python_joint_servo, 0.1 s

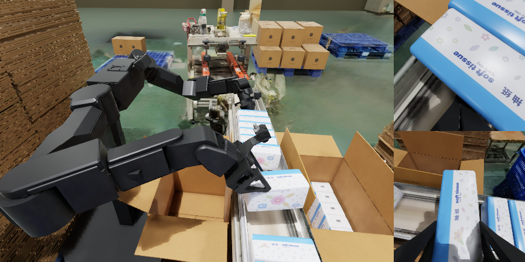R joints -98 78 88 -105 -87 -17 47, 496 -410 549, 80 9 -60, 16 -98 7, 55. L joints 49 -33 -34 81 62 -27 -74, 548 173 373, 37 -51 -78, -80 -60 1, 0. Camera 386 -788 933, -9 82 -56, 99 11 0
right.servo_j([-1.703, 1.361, 1.540, -1.831, -1.520, -0.301, 0.819])
right.gripper.move(0.055)
left.servo_j([0.860, -0.583, -0.600, 1.419, 1.076, -0.475, -1.283])
left.gripper.move(0.000)

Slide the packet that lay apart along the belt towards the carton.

right.servo_j([-1.752, 1.461, 1.513, -1.909, -1.568, -0.056, 0.946])
right.gripper.move(0.015)
left.servo_j([0.888, -0.489, -0.642, 1.437, 1.050, -0.446, -1.302])
